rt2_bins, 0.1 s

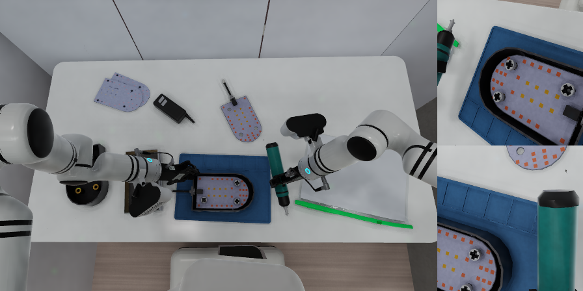R 283 -139 87, -8 30 -95, 28 -91 -31, 32. L 302 97 84, 12 -57 -82, -40 73 -56, 16. Camera 157 -2 852, 28 4 -96, 2 -100 -3

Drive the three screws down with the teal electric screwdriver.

0 128 133 132 138 120 137 255 129 128 128 134 104 95 190
